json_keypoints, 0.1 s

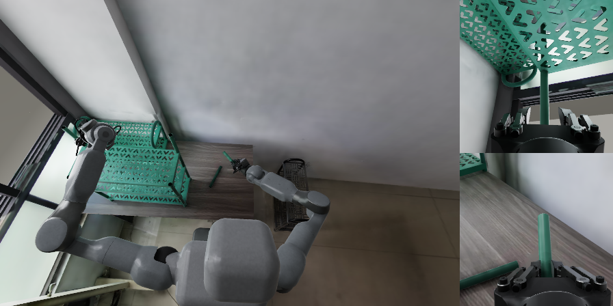R 645 -20 138, 58 44 -69, 68 -72 11, 17. L 513 698 577, 31 72 -62, -92 40 0, 46. Camera 25 -3 1383, 48 0 -88, 4 -100 2
{"right": {"points": [575.5, -72.8, 220.0, 632.3, -6.6, 135.5, 657.8, -33.6, 139.8]}, "left": {"points": [475.5, 611.2, 650.8, 482.7, 711.2, 576.9, 543.5, 684.8, 576.9]}}

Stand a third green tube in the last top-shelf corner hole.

{"right": {"points": [556.3, -60.6, 277.7, 617.6, 10.0, 201.8, 633.5, -1.0, 207.0]}, "left": {"points": [475.6, 611.3, 650.6, 482.8, 711.2, 576.7, 543.3, 684.9, 576.6]}}
